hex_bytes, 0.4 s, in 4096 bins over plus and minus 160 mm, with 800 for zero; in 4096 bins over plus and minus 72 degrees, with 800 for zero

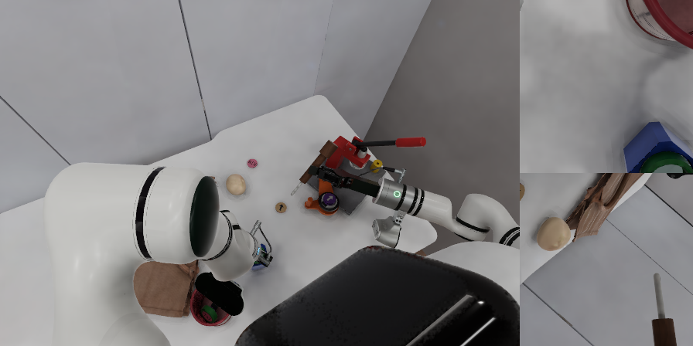R 122 558 337, -93 2 37, -27 -73 -63, 17. L -7 717 198, 14 97 22, -83 0 55, 41. Camera 776, 0 86 51, 100 0 0

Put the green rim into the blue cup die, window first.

800800800800800800FEF8068008228098087FD6AF
